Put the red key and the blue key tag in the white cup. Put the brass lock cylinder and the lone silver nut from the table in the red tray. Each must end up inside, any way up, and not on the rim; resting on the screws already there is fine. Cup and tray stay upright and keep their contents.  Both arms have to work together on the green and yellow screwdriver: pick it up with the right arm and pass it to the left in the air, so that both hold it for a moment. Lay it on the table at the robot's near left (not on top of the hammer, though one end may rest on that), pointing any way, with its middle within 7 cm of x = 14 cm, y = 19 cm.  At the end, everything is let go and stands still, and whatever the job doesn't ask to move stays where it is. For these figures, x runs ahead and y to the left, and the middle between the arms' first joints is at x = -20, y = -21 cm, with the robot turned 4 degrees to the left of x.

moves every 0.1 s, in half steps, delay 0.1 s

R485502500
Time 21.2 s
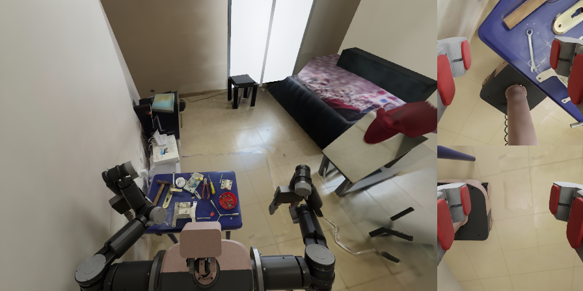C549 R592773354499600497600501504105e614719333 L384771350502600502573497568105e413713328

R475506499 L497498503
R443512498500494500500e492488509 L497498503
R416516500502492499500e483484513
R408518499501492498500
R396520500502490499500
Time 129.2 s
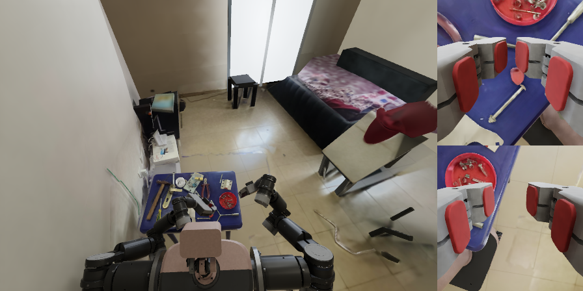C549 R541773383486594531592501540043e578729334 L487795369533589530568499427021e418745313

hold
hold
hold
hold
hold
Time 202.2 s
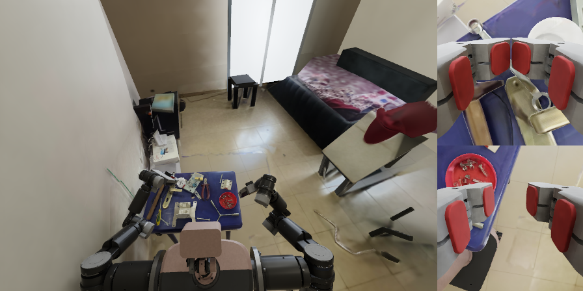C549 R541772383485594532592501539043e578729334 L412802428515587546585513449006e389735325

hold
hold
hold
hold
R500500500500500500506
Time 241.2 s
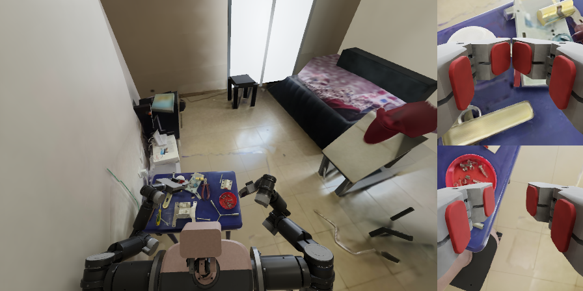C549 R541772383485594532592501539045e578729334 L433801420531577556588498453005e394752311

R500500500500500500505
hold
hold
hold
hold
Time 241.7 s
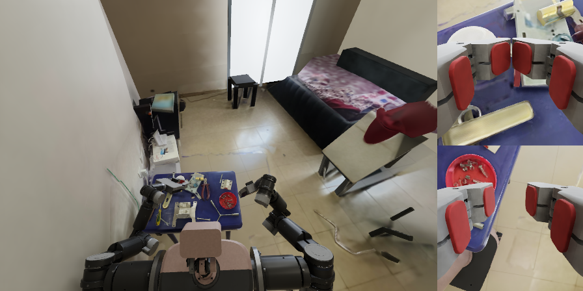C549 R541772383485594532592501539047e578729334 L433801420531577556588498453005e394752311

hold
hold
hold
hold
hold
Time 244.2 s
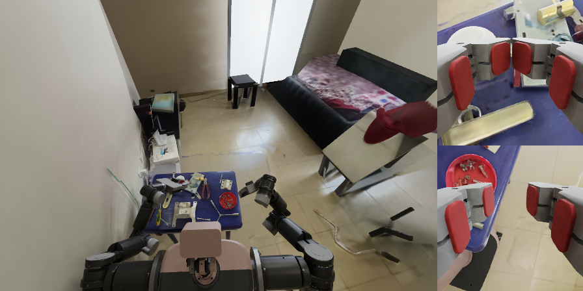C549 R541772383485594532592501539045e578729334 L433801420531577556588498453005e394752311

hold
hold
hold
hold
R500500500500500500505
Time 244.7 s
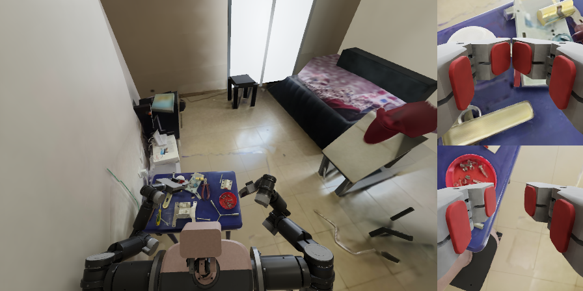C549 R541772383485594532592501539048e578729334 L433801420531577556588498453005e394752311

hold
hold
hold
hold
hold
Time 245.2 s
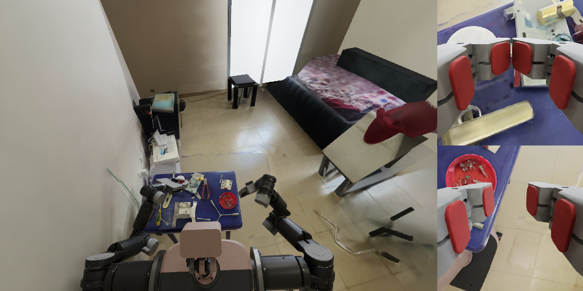C549 R541772383485594532592501539045e578729334 L433801420531577556588498453005e394752311

hold
R500500500500500500505
hold
L503496495
R500500500500500500505 L505496488500502500500
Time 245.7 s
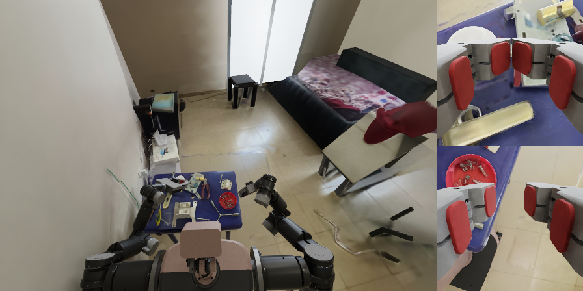C549 R541772383485594532592501539048e578729334 L433801420531577556588498453005e394753311

L509494487
L508496485500502500500
L503498491
hold
hold
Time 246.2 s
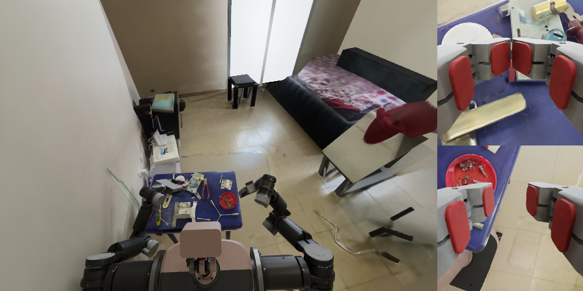C549 R541772383485594532592501539045e578729334 L434800418532577556588498452005e394753310

hold
R500500500500500500506
hold
hold
hold
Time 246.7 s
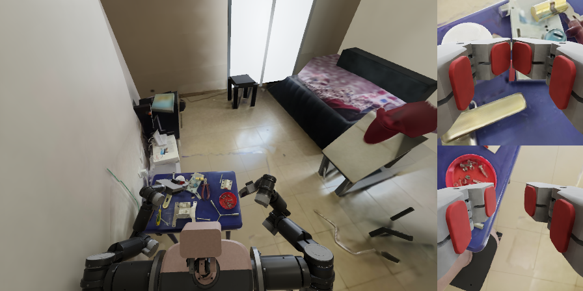C549 R541772383485594532592501539047e578729334 L434800418532577556588498452005e394753310

hold
hold
hold
hold
hold
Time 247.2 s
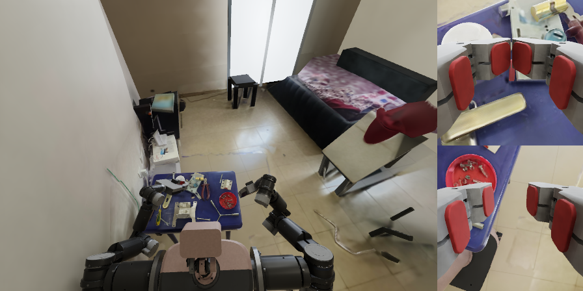C549 R541772383485594532592501539047e578729334 L434800417532577556588498452005e394753310

hold
R500500500500500500505
hold
hold
hold
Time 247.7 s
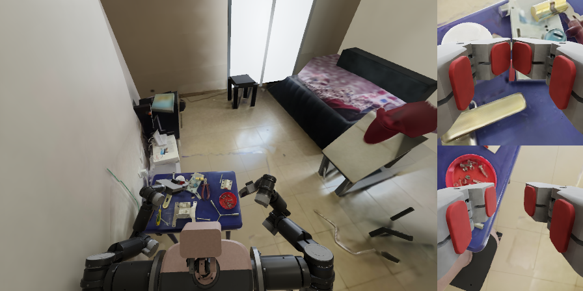C549 R541772383485594532592501539046e578729334 L434800417532577556588498452005e394753310

hold
hold
hold
R500500500500500500505
hold
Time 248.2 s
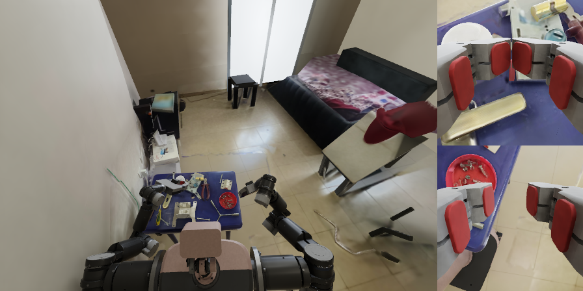C549 R541772383485594532592501539047e578729334 L434800417532577556588498452005e394753310

hold
R500500500500500500505
hold
hold
hold
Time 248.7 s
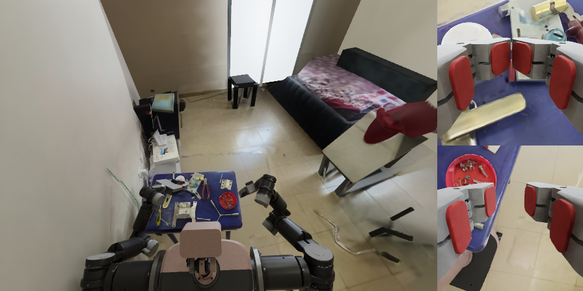C549 R541772383485594532592501539046e578729334 L434800417532577556588498452005e394753310

hold
hold
hold
R500500500500500500505
hold
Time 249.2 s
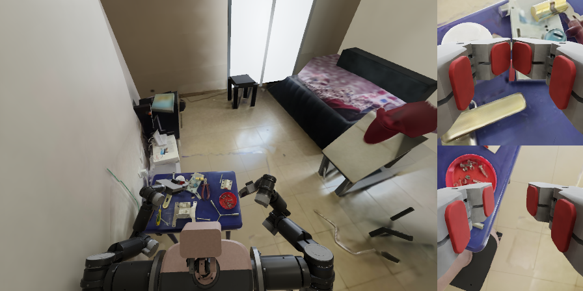C549 R541772383485594532592501539047e578729334 L434800417532577556588498452005e394753310

hold
R500500500500500500505
hold
hold
hold
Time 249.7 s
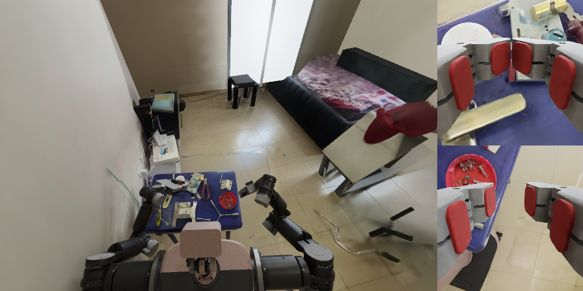C549 R541772383485594532592501539045e578729334 L434800417532577556588498452005e394753310

hold
hold
hold
R500500500500500500505
hold
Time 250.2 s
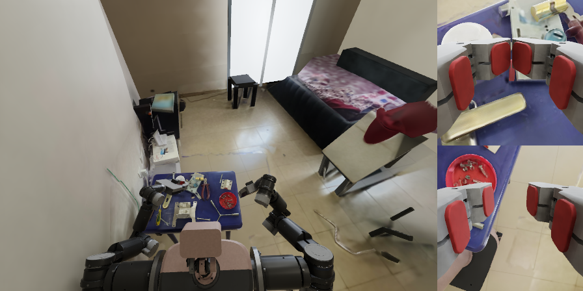C549 R541772383485594532592501539048e578729334 L434800417532577556588498452005e394753310

hold
hold
hold
hold
L502500501500500500523
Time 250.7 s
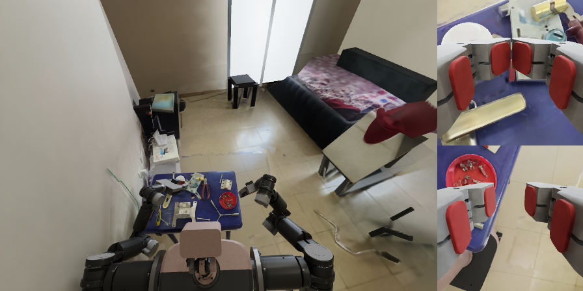C549 R541772383485594532592501539045e578729334 L434800417532577556588498452005e394753310

L502502501500500500523
L502502501500500500507
L502504501
R500500500500500500505 L502504499
L500504500500500500508
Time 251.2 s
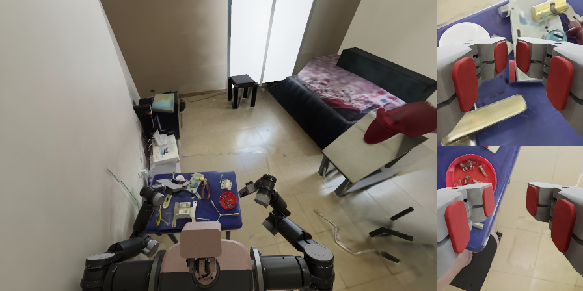C549 R541772383485594532592501539048e578729334 L434800418532577556588499452029e394754310

hold
L500502500
L502504499500500500506
L500504500
L500504500
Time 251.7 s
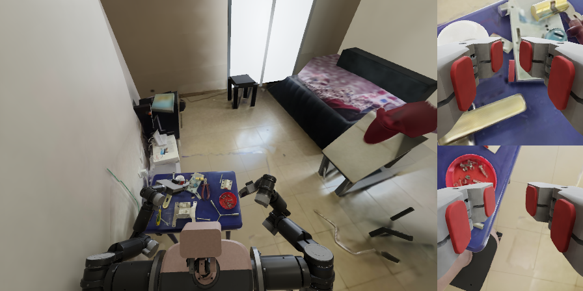C549 R541772383485594532592501539043e578729334 L434801418532577556588499452019e394754310

R500500500500500500505 L501504502500500500506
hold
L500502500
L500502500500500500507
L500504500
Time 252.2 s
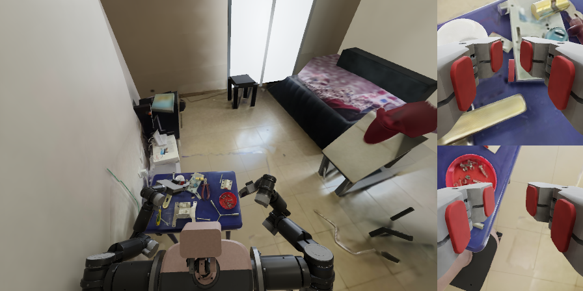C549 R541772383485594532592501539048e578729334 L434802418532577556588498452028e394754309

hold
L500504500500502500506
L500504500
L500504500
L500504500500500500505
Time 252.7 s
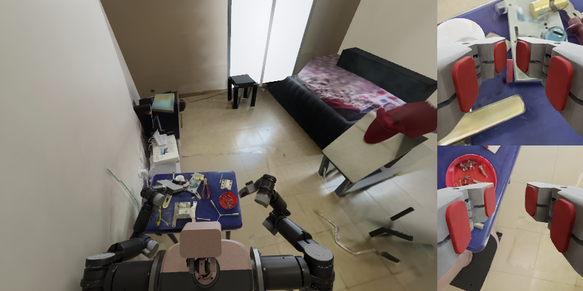C549 R541772383485594532592501539044e578729334 L435802418533576556587498451028e394754309

R500500500500500500505 L500504500
L500504500
L500504500
R500500500500500500505 L500504500
L500504500
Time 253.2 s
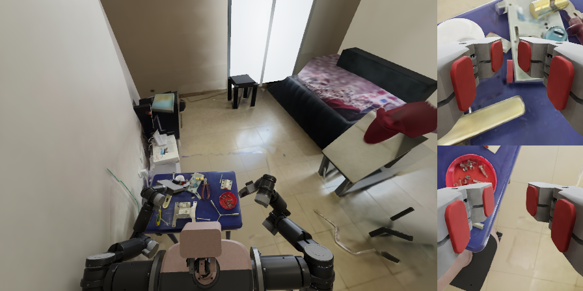C549 R541772383485594532592501539048e578729334 L435803418533576556587498451026e394754309

L499506498
L500506500
L500500500
L500500500
L501500502
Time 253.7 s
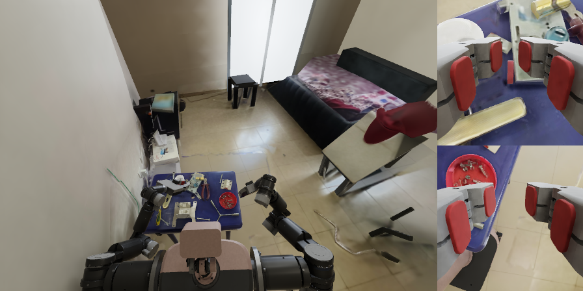C549 R541772383485594532592501539044e578729334 L435803418533576556587498451026e394754309

R500500500500500500505 L500498500
hold
L500498500
R500500500500500500505
hold
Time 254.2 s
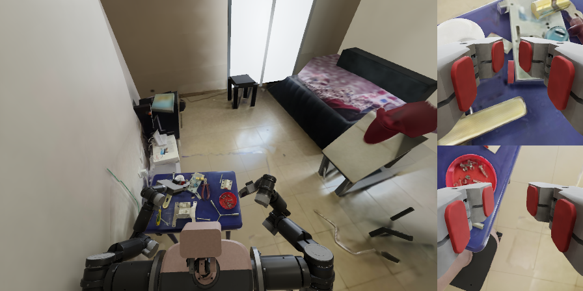C549 R541772383485594532592501539048e578729334 L435803418533576556587498451026e394754309

hold
hold
hold
hold
hold
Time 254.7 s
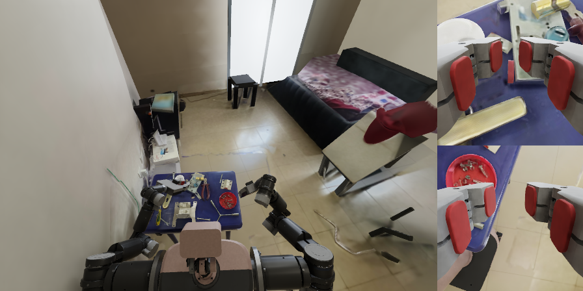C549 R541772383485594532592501539044e578729334 L435803418533576556587498451027e394754309

hold
hold
hold
R500500500500500500506
hold
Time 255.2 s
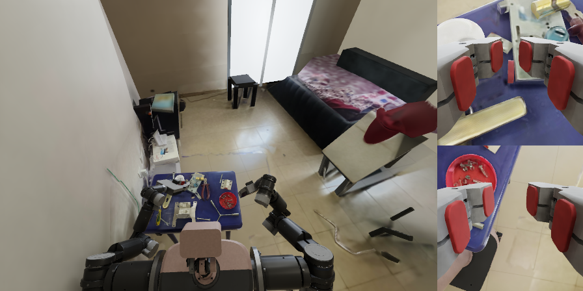C549 R541772383485594532592501539048e578729334 L435803418533576556587498451026e394754309

hold
hold
hold
hold
hold
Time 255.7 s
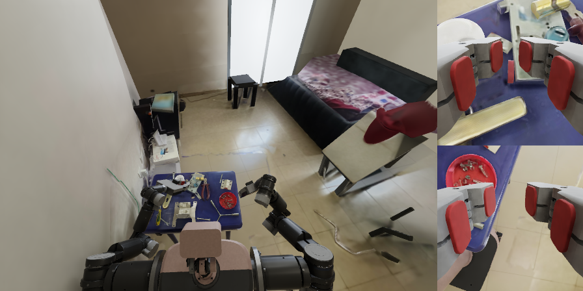C549 R541772383485594532592501539045e578729334 L435803418533576556587498451027e394754309

hold
hold
hold
R500500500500500500505
hold
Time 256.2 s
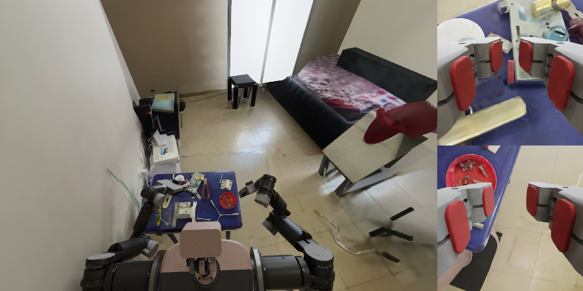C549 R541772383485594532592501539048e578729334 L435803418533576556587498451025e394754309

hold
hold
hold
hold
hold
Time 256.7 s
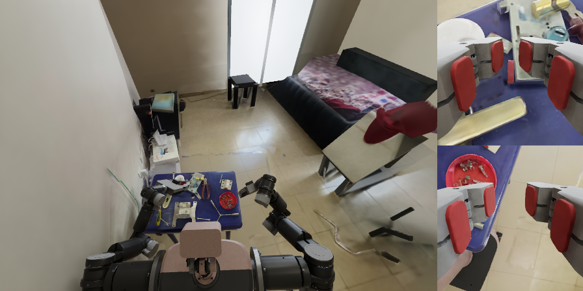C549 R541772383485594532592501539045e578729334 L435803418533576556587498451027e394754309

hold
hold
hold
R500500500500500500505
hold
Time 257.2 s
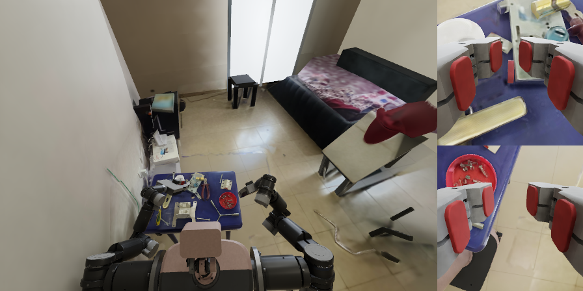C549 R541772383485594532592501539048e578729334 L435803418533576556587498451026e394754309

hold
hold
hold
hold
hold
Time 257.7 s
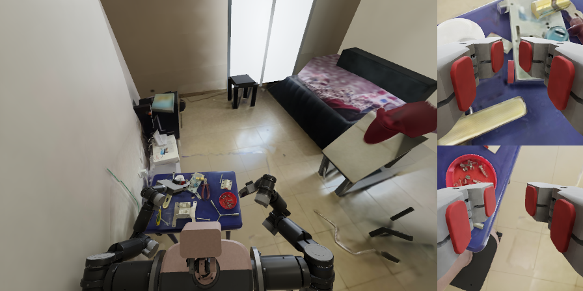C549 R541772383485594532592501539044e578729334 L435803418533576556587498451026e394754309

hold
hold
hold
R500500500500500500505
hold
